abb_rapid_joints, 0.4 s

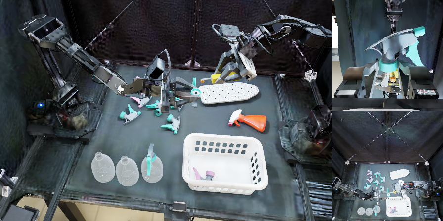R joints 7 -18 2 2 63 -3, -57 -75 374, -11 65 -75, -99 -17 0, 19. L joints -20 -8 34 -51 -35 44, -80 -16 324, 9 -100 -4, 100 9 -2, 27. Camera -669 -1 900, 66 9 -75, 13 -99 0
T_ROB_R: MoveAbsJ [6.7,-18.2,2.5,1.7,63.4,-2.6], vmax, fine, tool0;
T_ROB_R: g_MoveTo 19.4;
T_ROB_L: MoveAbsJ [-20.4,-7.6,33.8,-51.4,-35.4,43.9], vmax, fine, tool0;
T_ROB_L: g_MoveTo 26.6;

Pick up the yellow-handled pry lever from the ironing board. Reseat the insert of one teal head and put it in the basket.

T_ROB_R: MoveAbsJ [8.3,-18.5,3.9,1.1,60.9,-1.5], vmax, fine, tool0;
T_ROB_R: g_MoveTo 0.0;
T_ROB_L: MoveAbsJ [-20.7,-6.7,32.0,-51.7,-37.2,45.6], vmax, fine, tool0;
T_ROB_L: g_MoveTo 0.0;
